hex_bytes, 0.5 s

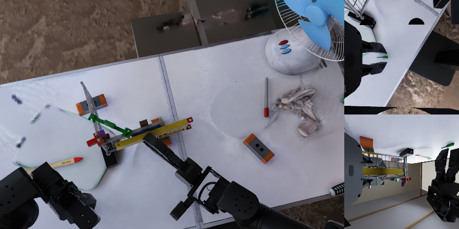R -67 1000 278, -77 -3 64, 2 -100 -3, 26. L -253 1079 86, 9 99 -9, -71 0 -70, 33. Camera 1112, 0 94 34, 100 0 0

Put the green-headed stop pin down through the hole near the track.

800800800800800800FFF8047F688A800800800B4C
